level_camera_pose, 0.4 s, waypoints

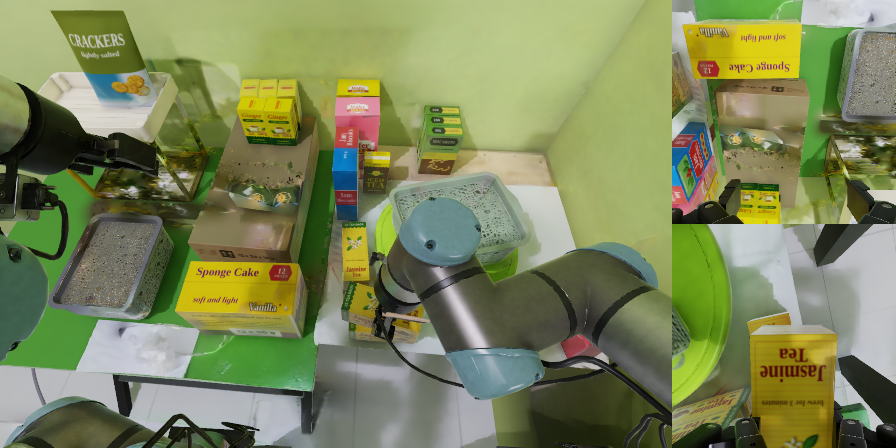R 57 613 198, -13 99 5, -31 0 -95, 50. L -307 352 319, 2 89 45, -100 0 5, 87. Camera 771, -4 85 53, 100 4 0
R514653300487599505469500405050 L423588330502589545400500505087

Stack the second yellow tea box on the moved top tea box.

R515657300486599503478500402050
